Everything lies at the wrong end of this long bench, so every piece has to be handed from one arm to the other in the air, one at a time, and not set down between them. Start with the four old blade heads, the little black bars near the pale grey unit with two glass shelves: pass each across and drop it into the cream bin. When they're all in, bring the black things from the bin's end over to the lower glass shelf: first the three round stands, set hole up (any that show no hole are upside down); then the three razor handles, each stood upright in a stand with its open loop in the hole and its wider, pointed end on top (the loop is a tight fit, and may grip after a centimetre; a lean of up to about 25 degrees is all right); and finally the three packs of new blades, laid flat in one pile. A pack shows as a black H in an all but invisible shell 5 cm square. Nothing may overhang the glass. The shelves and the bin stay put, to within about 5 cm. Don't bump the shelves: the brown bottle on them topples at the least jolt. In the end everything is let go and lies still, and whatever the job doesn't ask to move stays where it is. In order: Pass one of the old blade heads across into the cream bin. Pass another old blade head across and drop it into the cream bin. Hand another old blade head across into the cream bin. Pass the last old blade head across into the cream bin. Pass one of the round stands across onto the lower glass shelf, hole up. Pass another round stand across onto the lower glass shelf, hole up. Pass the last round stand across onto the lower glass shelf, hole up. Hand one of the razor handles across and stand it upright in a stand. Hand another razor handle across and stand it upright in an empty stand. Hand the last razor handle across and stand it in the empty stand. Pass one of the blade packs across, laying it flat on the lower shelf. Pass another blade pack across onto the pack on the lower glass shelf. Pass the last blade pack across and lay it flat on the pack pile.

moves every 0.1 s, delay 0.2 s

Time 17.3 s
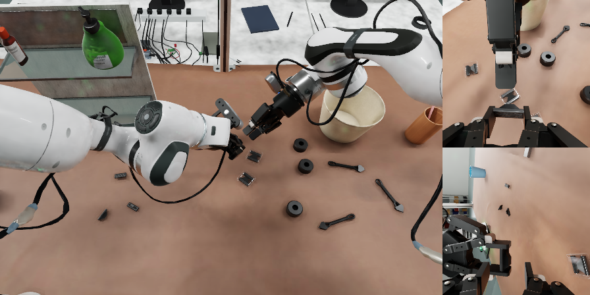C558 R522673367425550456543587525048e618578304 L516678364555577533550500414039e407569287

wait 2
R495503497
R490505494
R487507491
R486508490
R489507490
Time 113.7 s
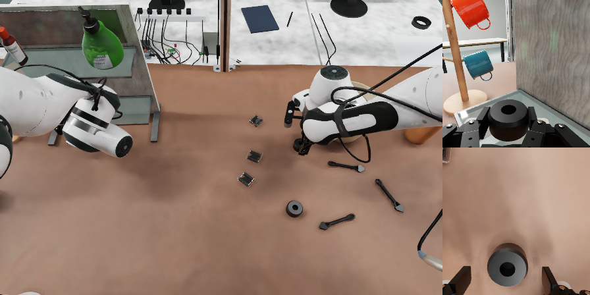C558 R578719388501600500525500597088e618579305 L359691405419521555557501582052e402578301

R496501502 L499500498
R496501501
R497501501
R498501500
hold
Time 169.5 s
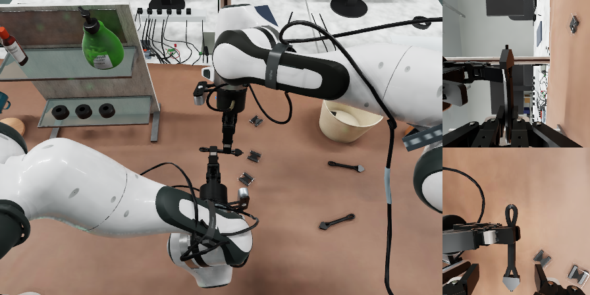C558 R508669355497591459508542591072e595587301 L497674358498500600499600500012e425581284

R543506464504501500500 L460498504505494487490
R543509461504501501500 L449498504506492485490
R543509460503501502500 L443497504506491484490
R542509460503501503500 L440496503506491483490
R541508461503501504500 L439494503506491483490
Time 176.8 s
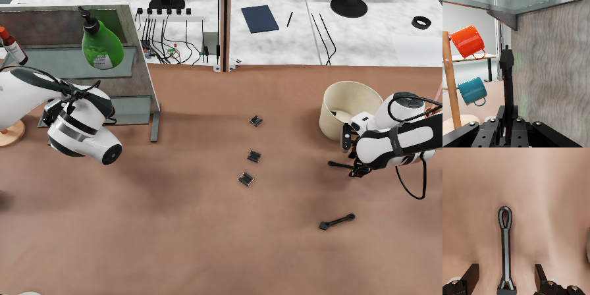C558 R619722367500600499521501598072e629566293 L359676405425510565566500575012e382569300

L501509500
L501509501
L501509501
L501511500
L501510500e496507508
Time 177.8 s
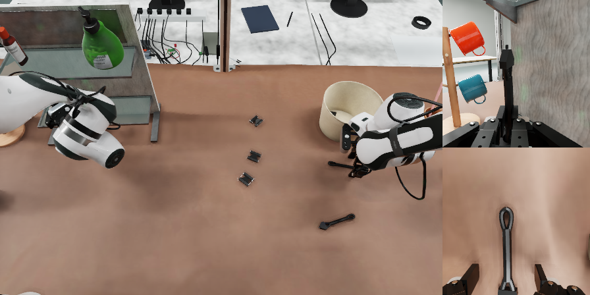C558 R619722367500600499521501598072e629566293 L359680405425508565566501575012e382572303

L501509499
L500509499
L500509499
L500508499
L500508498
L500508498
L500508498
L500508498
L500508498
L500507498
L500507498
L500507498
L500507499
L500507499
L500507499
L500507499
L500506499
L500506499
L500506499
L500506499
L500506499
L500506499
L500506499
L500506499
R500499500500499500460 L500498499499500499540
R500499501500498500460 L500490499499500499540
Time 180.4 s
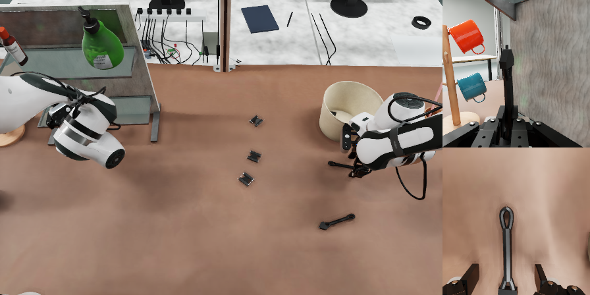C558 R619722367500600499521501598072e630566293 L360681405425509566566501575012e382573304

R500499500500498500460 L500490498499500499540
R500499500500498500460 L499486499500499500532
R501500500500498500461 L505483494500499501520
R501500500500498499471 L510481490500500501508
R501500500500498499486 L520480481
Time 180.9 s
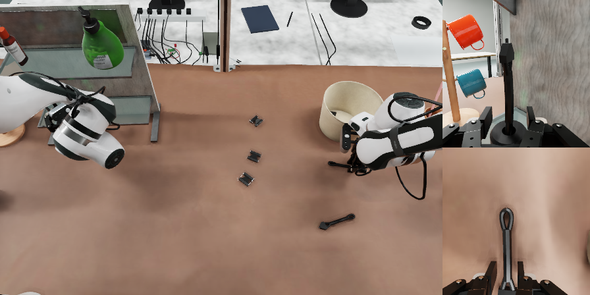C558 R618721367499600500521500598022e630566293 L360683405425511566566501575052e381573304

R501500500500498499489 L527478473500499503500
R501494493499498500489 L534474467499500505500
R501488486499498500489 L538470464499502508500
R496478477497498500490 L540468466497504511500
R491470470496498500490 L538468468496505513500
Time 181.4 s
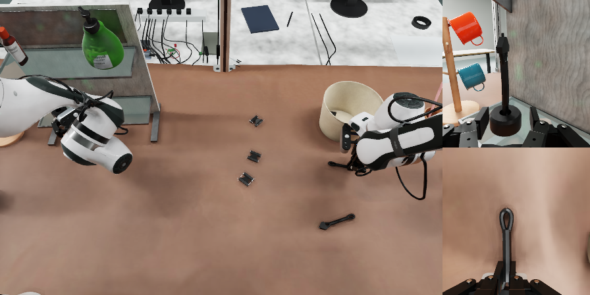C558 R618721367500600500520500598011e630566293 L367684401426513566567501575056e383573303

R490470472496498500490 L527469474496504512500
R481471477496499501490 L528470476495505513500e510485480
R472475482495500501490 L530471476494506515500e510486480
R462480488495500501490 L535471474493507516500
R455483493494501502490 L539472472493508517500
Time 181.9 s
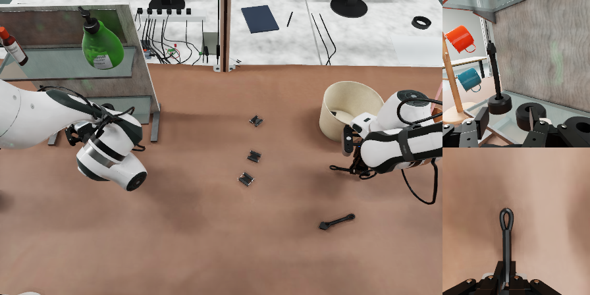C558 R615713359501600497517503598011e629560283 L383683393431510571572512568056e389572301

R451485496494501502490 L541473472493508518486
R449485499494501503490 L541473472493508518486
R448485501493501503490 L541474472493508518488
R448484502493501503490 L540475473493508518500
R448484502493501503490 L540476473493508519500
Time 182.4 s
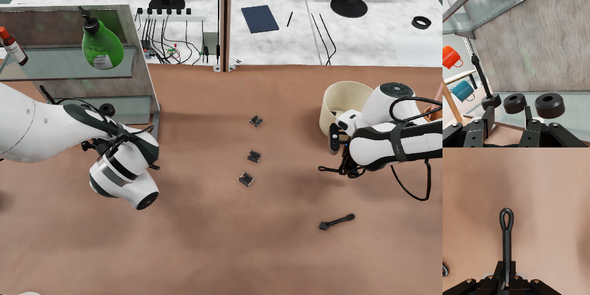C558 R602707355501600492515508599011e627558279 L400682385439508578576531556042e393571299

R446485502493501503490 L539476474493508519500
R445487502493501503490 L539477474493508519500
R444488501492501503490 L539478474494508518500
R444490502492501504490 L539479474494508518500
R443491502492501504490 L539480474494508518500
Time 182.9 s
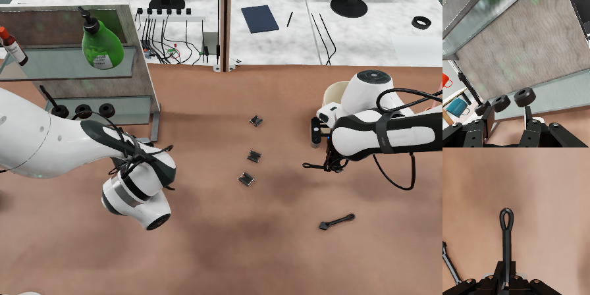C558 R589701355501599488514512598011e624558278 L415681378447508585576549543042e399571296

R443492502492501504490 L539481474494508519500
R442493502491501504490 L539481474495508519500
R441492501491501504490 L540481475496507519500
R441492501491501504490 L540482475498507520500
R441492501491501504490 L541483477499506520500
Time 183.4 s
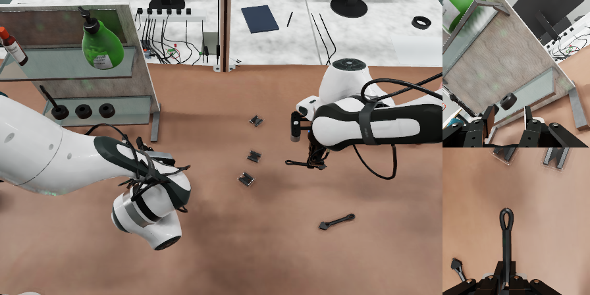C558 R572694355501598483513517598011e620560280 L434680370459508591570567525042e404571292

R441492501491501504490 L542484478500506521500
R441491500490501503490 L543485479500506521500
R440491500490501503490 L544485479501506521500
R440491500490500504490 L545484480501507520500
R439492500490500504490 L546484480501507520500
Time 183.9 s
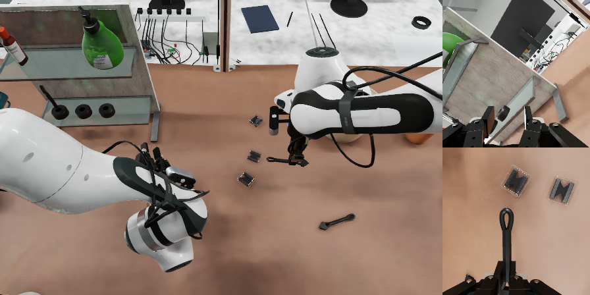C558 R556689354501597478512522597011e616563284 L450679361468505595556582514042e411574291

R440492499490501504490 L547483481501508520500
R440492499490501504490 L548482481501508520500
R440492499490501504490 L548482481502509520500
R440492498490500504490 L548482481502509520500
R439492498490500504490 L548482481502509520500
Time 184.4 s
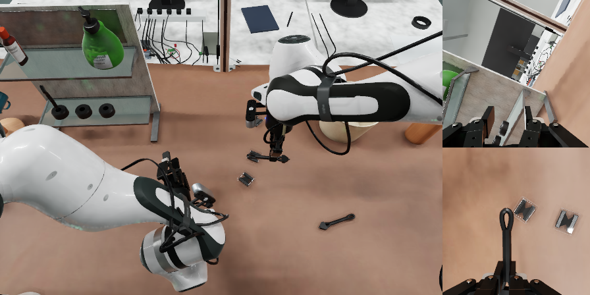C558 R540684354500596472510528596011e611568290 L466679354478503597539592506042e417578289

R439492497490500503490 L548482480502509520500
R441492497490501503490 L547482481502508519500
R445494497490501503490 L544482483503507518500
R453497498491501503490 L536483486503506515500
R458499498491500503490 L531484493503505513500
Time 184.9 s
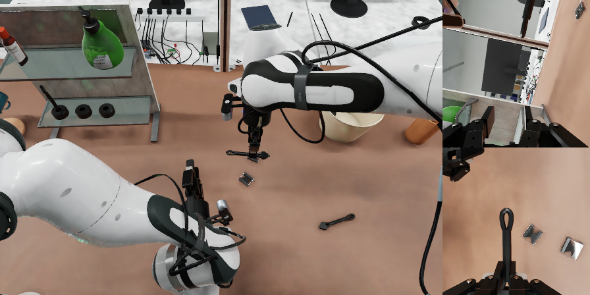C558 R524678354500594467509533594011e605574295 L483679347489503599519598499042e423580287

R463500498492500503490 L526484499503504512500
R466500497492500503490 L523484502503504510500
R469501497493501503490 L520485503503504509500
R472502496493501503490 L518486503502503508500
R477503495494501502490 L514486502503502506500
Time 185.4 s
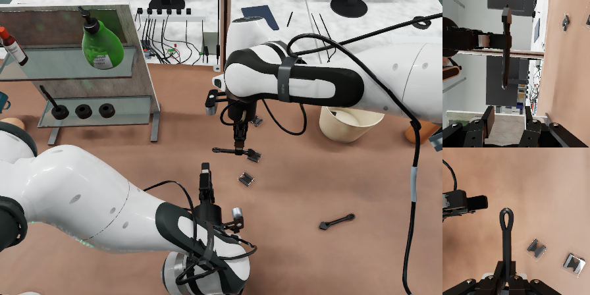C558 R515676355499593464508536593011e600581299 L493678345495502600507600498042e425582286

R479503494494500502490 L510486504503502505500
R479503494494500502490 L509486506503502504500
R478503494494500502490 L507486508503502504500
R478503494494501502490 L507485510503502504500
R480505494494501502490 L506485508503501504500
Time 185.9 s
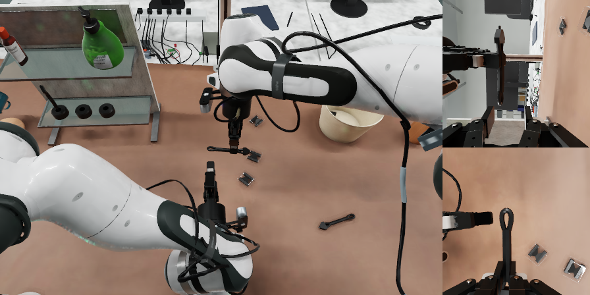C558 R512675355499593463508537592011e598584300 L495678346497503600503600497042e425583286

R482506494494500502490 L506485506503501504500
R484506494494500502490 L505485503503501504500
R485506494494500502490 L505485502503501503500
R486506494495500502490 L505485501503501503500
R486506494495500502490 L505485501503501503500
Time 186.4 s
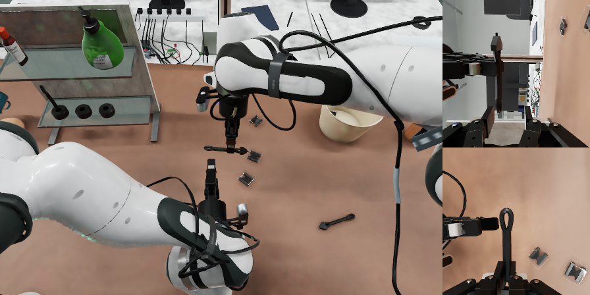C558 R510674355498592462508538592011e597586301 L496678348497503600502600497042e425583286

R487506493495500502490 L505485501503501503500
R487506493495500502490 L505485501503501503500
R487506493495500502490 L505485501503501503500
R487506493495500502490 L504486501503501503500
R487506493495500502490 L503488500503501502500
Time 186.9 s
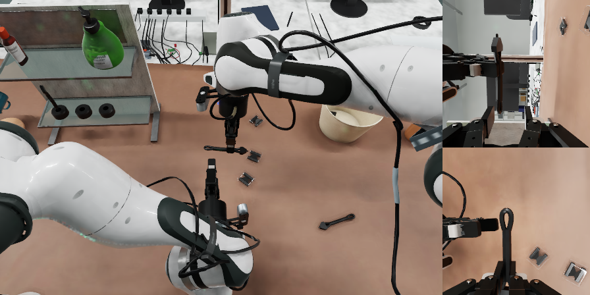C558 R510674355498592461508539592011e596587301 L496678348497502600502600498042e425583286

R487505495496500502490 L501489499
R490503498497501502490 L500490498
R494500501 L500491498
R497497502 L500491498
R499496502 L499491498
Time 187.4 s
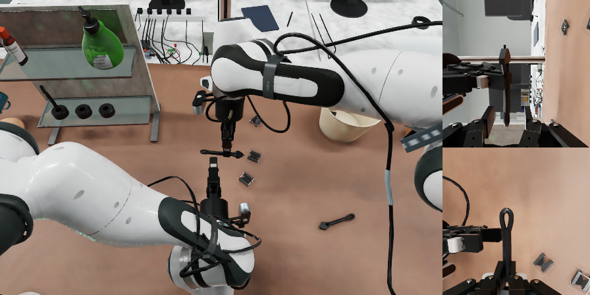C558 R507676353497591458508542590011e595589302 L497677348497502600500600498042e426583286

R499495502 L499491498
R500496501 L499491498
R500497501 L499491498
R500497501 L499491498
R500497501 L499491498
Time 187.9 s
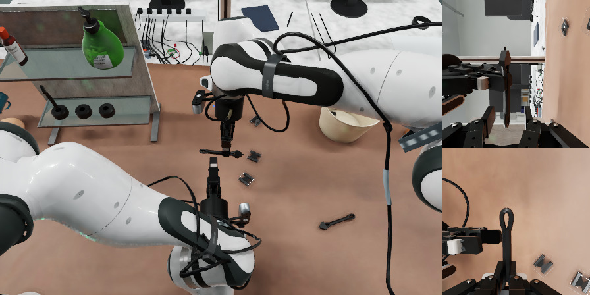C558 R506676353497591458508542590011e594590303 L497677348497501600500600499042e426583286

R500497501 L499492498
R500497501 L498495498
R500497501 L496498499
R500498501 L495500499
R501499501 L495501499
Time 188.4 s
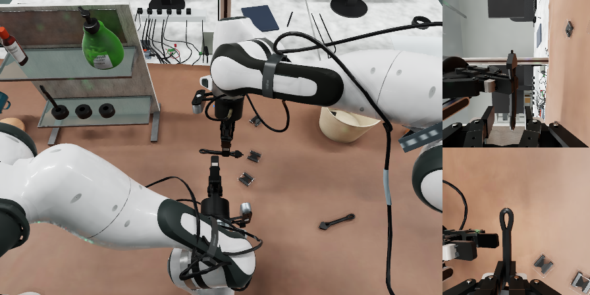C558 R506676353497590458508543590011e594590303 L498674348498500600500600500042e426582285

L495501499
L495501498
L496501498
L495501498
L495501498
L495501499
L495502505
L495502512
L496502516
L497502518
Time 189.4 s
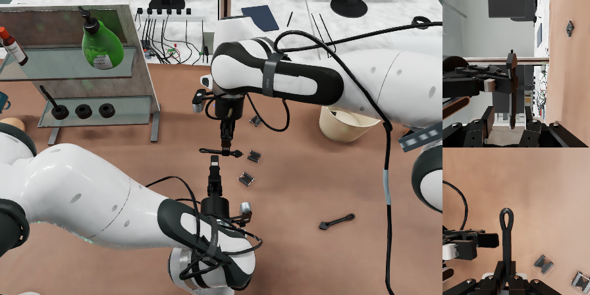C558 R506676353496590457508543590011e594590303 L498674348498499600500600501042e426582285

L499504517
L500505516
L500505515
L500506515497500499500
L500506515497500499500
